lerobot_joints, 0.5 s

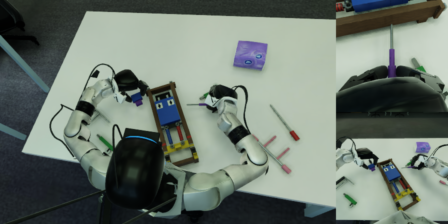R joints -51 -55 54 -3 14 41 6, 363 -111 40, -9 61 -79, 98 19 4, 11, tips -27 78 126, -27 97 121, -56 44 53. L joints -55 64 -51 29 11 -38 -18, 342 173 74, -18 -17 -97, 56 -83 4, 39, tips 25 59 123, 30 110 125, 53 40 49. Camera -98 -164 902, 42 21 -88, 20 -97 -14
{"right_j1.pos": -51.3, "right_j2.pos": -54.8, "right_j3.pos": 53.7, "right_j4.pos": -2.5, "right_j5.pos": 14.5, "right_j6.pos": 41.1, "right_j7.pos": 6.0, "right_grip.pos": 12, "right_thumb_x.pos": -27.0, "right_thumb_y.pos": 77.9, "right_thumb_z.pos": 126.0, "right_index_x.pos": -26.6, "right_index_y.pos": 96.6, "right_index_z.pos": 121.3, "right_middle_x.pos": -56.1, "right_middle_y.pos": 43.9, "right_middle_z.pos": 53.2, "left_j1.pos": -54.9, "left_j2.pos": 63.8, "left_j3.pos": -50.8, "left_j4.pos": 28.7, "left_j5.pos": 10.7, "left_j6.pos": -38.4, "left_j7.pos": -17.7, "left_grip.pos": 41, "left_thumb_x.pos": 25.4, "left_thumb_y.pos": 59.1, "left_thumb_z.pos": 123.0, "left_index_x.pos": 30.1, "left_index_y.pos": 109.6, "left_index_z.pos": 124.6, "left_middle_x.pos": 52.7, "left_middle_y.pos": 40.3, "left_middle_z.pos": 48.7}

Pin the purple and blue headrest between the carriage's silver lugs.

{"right_j1.pos": -66.1, "right_j2.pos": -37.9, "right_j3.pos": 60.5, "right_j4.pos": 28.5, "right_j5.pos": 8.9, "right_j6.pos": 25.9, "right_j7.pos": 18.5, "right_grip.pos": 0, "right_thumb_x.pos": -27.0, "right_thumb_y.pos": 77.9, "right_thumb_z.pos": 126.0, "right_index_x.pos": -26.7, "right_index_y.pos": 96.7, "right_index_z.pos": 121.3, "right_middle_x.pos": -56.1, "right_middle_y.pos": 43.9, "right_middle_z.pos": 53.2, "left_j1.pos": -63.5, "left_j2.pos": 50.7, "left_j3.pos": -53.2, "left_j4.pos": 34.5, "left_j5.pos": 15.8, "left_j6.pos": -28.4, "left_j7.pos": -20.0, "left_grip.pos": 0, "left_thumb_x.pos": 25.4, "left_thumb_y.pos": 59.1, "left_thumb_z.pos": 123.0, "left_index_x.pos": 30.2, "left_index_y.pos": 109.7, "left_index_z.pos": 124.6, "left_middle_x.pos": 52.7, "left_middle_y.pos": 40.3, "left_middle_z.pos": 48.7}
